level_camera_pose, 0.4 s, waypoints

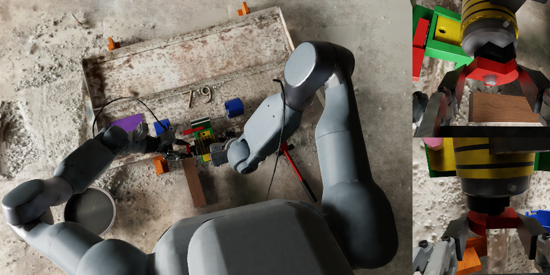R 81 1208 191, -10 94 33, -27 -34 90, 49. L -66 1205 150, 81 58 -4, 26 -42 -87, 53. Camera 1331, 0 99 16, 100 0 0
R520802298490594533473466590049 L484801287581558496526458413053

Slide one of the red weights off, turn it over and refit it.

R523802299490594533473466590006 L484801287581558496526458413012
